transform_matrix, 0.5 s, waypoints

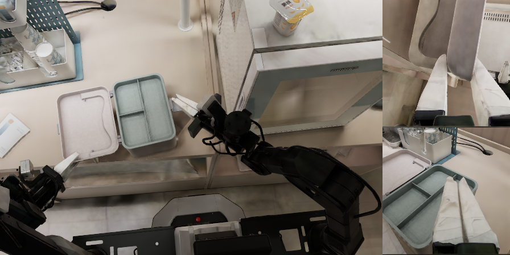R 381 50 246, 69 72 -12, 72 -69 1, 0. L 287 357 108, 74 -62 -26, 21 -16 96, 25. Camera 41 51 1018, 32 -3 -95, -10 -99 0
right matrix: 0.078 0.722 0.687 0.381 0.093 -0.692 0.716 0.050 0.993 0.008 -0.121 0.246; gripper: 0.000
left matrix: 0.639 0.213 0.739 0.287 0.769 -0.156 -0.620 0.357 -0.017 0.965 -0.263 0.108; gripper: 0.025

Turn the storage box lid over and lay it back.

right matrix: 0.078 0.723 0.687 0.381 0.092 -0.691 0.717 0.050 0.993 0.008 -0.120 0.247
left matrix: 0.647 0.222 0.730 0.287 0.760 -0.106 -0.641 0.356 -0.065 0.969 -0.237 0.096; gripper: 0.021
